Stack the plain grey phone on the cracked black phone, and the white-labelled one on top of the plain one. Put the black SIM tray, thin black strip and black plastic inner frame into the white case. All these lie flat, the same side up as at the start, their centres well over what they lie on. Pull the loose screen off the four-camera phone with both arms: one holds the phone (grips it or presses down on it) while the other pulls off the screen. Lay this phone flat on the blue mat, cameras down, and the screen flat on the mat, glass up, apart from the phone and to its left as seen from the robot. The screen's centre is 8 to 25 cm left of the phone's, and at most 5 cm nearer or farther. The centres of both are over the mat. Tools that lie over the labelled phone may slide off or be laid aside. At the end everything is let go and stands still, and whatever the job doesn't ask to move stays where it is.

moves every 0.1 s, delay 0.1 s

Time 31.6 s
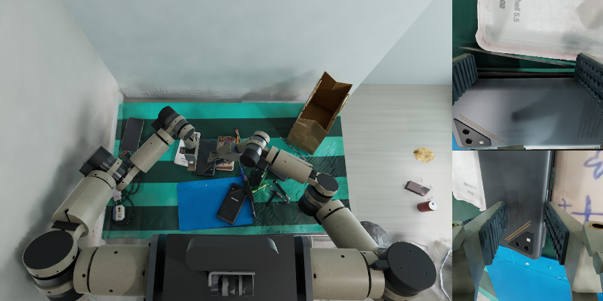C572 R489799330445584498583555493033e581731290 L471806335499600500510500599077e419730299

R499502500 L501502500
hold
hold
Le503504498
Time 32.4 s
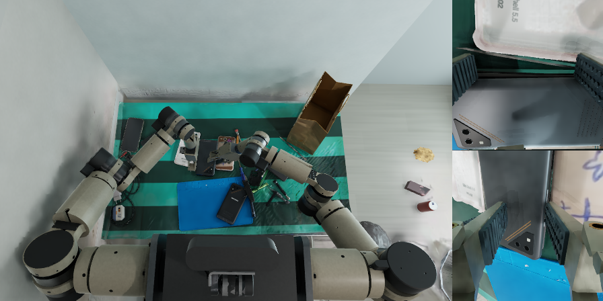C572 R489800330445584499583555493032e581731290 L471807335499600500510500600077e419731298

hold
R501500499 L499499500
R503500499 L497499500
R506497499 L495497500
R508495500 L493496500
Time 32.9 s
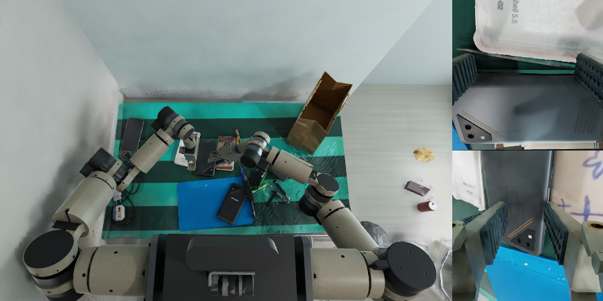C572 R489799329445583499583555494031e583732290 L470806335499600500510500599077e418731299

R507489500 L492489501
R507482499 L493482501
R507481495495503497500 L500481496500505500500
R507483491490506494500 L506482491500511500500
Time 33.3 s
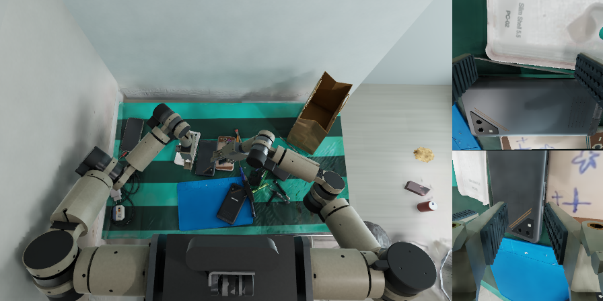C572 R493794328446584497584554491031e587731292 L467801335499600500512500599077e416730300

R509482486488506493500 L510483486500513500500
R511482482488506493500 L512483482500513500500
R506489490494504496500 L507490489500507500500
R501497498 L502498498
